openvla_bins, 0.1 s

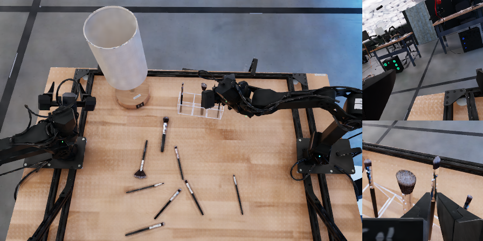R 129 -117 1042, -40 -39 83, 91 -26 32, 5. L -399 -121 973, -21 -88 42, 90 0 44, 80. Camera 1025, 1 -42 -91

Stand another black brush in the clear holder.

128 129 129 128 128 128 0 128 128 128 128 128 128 255
